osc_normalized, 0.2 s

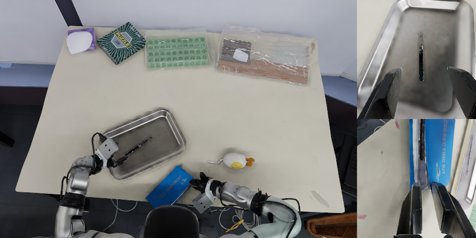R 231 -48 30, 25 69 -68, 46 53 71, 12. L 325 212 84, 54 -57 -62, -75 -66 -5, 56. Camera 20 -10 1072, 41 2 -91, 5 -100 0

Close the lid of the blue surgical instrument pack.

[-0.013, -0.018, -0.045, -0.004, -0.006, -0.001, 0.66, -0.001, -0.002, -0.002, 0.000, 0.000, 0.000, -0.40]
